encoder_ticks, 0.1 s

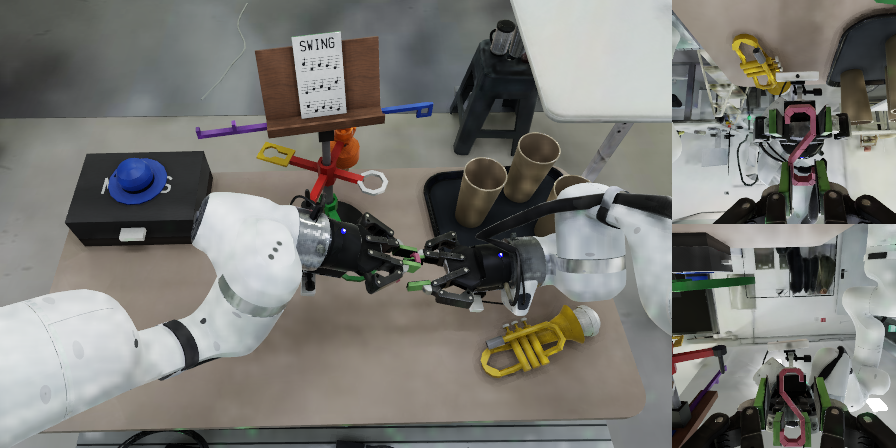R joints 5 -3 -4 -146 86 87 37, 388 -134 213, -9 100 1, -100 -9 -1, 44. L joints -41 -5 -8 -126 -84 148 -76, 387 -127 264, 7 -86 -50, 100 8 0, 23. Camera -1 -8 982, 54 0 -84, -2 -100 -1
2105,2014,1999,382,3026,3040,2472,44,1587,1993,1962,612,1087,3729,1189,23

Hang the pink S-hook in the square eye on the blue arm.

2110,2014,2006,380,3038,3047,2473,44,1587,1993,1962,612,1087,3729,1189,0
